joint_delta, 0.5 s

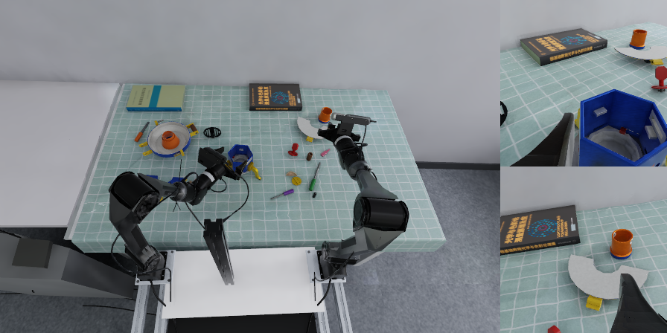R joints -7 85 -48 -20 -9 24, 437 -334 223, 90 -6 -42, -11 -99 -9, 28. L joints -40 100 -32 -4 -51 2, 353 40 143, 79 -56 -23, -58 -82 0, 99. Camera -194 -8 968, 52 -2 -85, -1 -100 2

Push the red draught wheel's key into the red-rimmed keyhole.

R491527466588562552499 L497501503491514504501
